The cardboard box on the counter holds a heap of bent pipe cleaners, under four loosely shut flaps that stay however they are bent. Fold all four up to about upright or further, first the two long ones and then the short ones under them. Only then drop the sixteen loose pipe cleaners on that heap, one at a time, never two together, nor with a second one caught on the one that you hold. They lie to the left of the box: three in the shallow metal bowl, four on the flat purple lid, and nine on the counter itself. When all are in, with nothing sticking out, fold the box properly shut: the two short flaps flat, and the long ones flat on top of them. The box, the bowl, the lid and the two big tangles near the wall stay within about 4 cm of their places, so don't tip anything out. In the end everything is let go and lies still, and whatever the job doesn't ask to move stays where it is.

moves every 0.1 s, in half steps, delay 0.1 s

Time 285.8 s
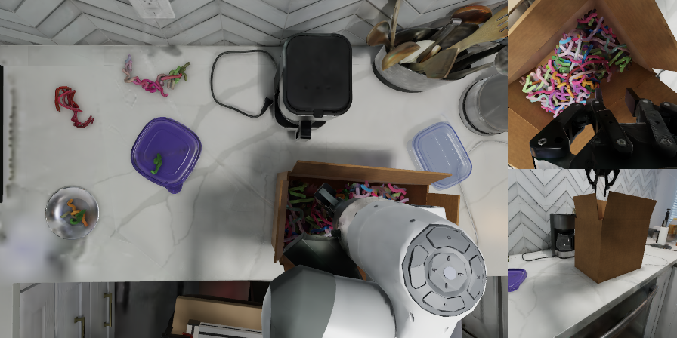C588 R539658237502600503429500570035e519613119

R425474516493494504500
R418478518494492506500
R404478521494492506500
R419480513494494506500
R417488513496494504500
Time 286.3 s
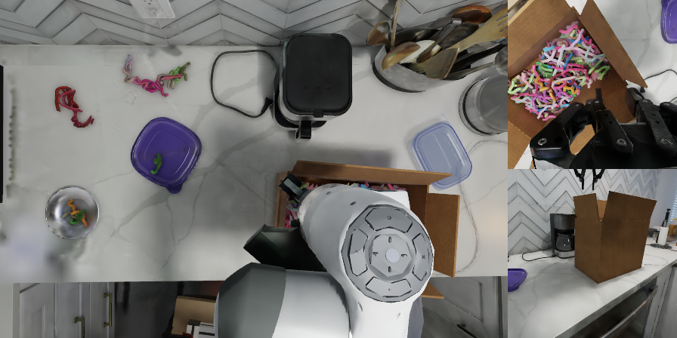C588 R525654241502600502425500566035e518613123

R412496515496492504500
R403500516494492506500
R419500513494494506500
R419508513496494504500
R417514513496494504500
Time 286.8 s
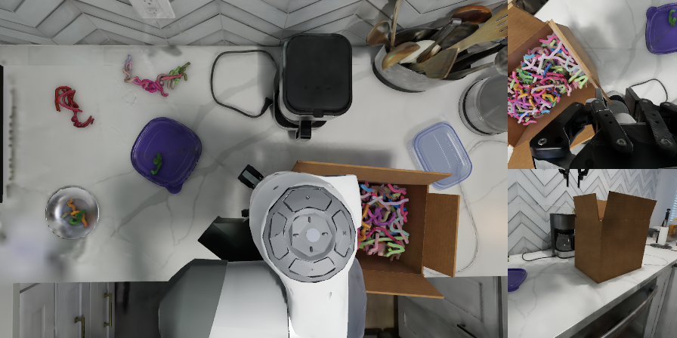C588 R511654245502600502422501563035e516614127

R405520516496492504500
R422514516496494504500
R422522519499494504500
R422528522499492504500
R415536523499492504500
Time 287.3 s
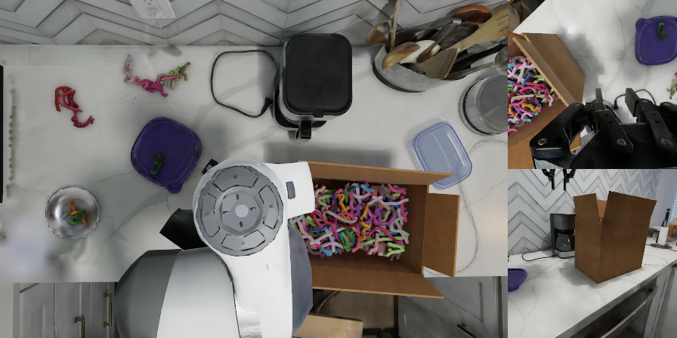C588 R498659247502600500419501559035e515615130

R429528518499494504500
R429534518499494504500
R428540516500494503500
R421548518500492503500
R435540512499494501500
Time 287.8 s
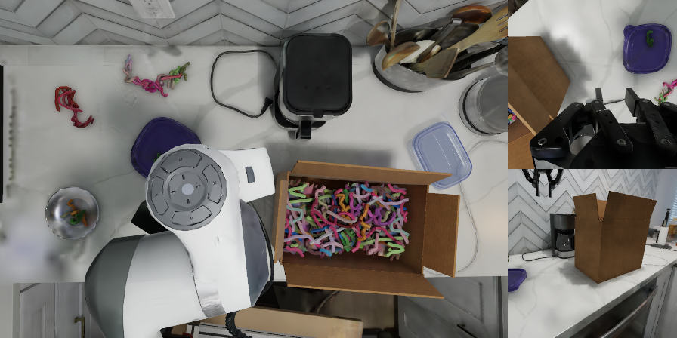C588 R487665250501600500417501555035e513616134

R436546510499494501500
R438552512499494501500
R432560512500492500500
R445550508500494500500
R446554506499494499500
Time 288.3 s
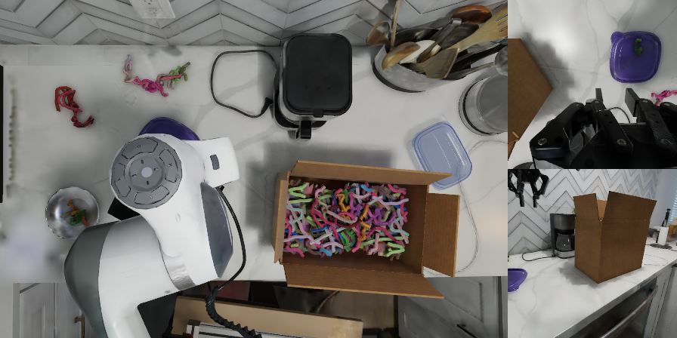C588 R475674254500600500414500551035e511618139

R446556509500494500500
R441564509500492500500
R452554506501494499500
R452558506500494497500
R452562506500492497500
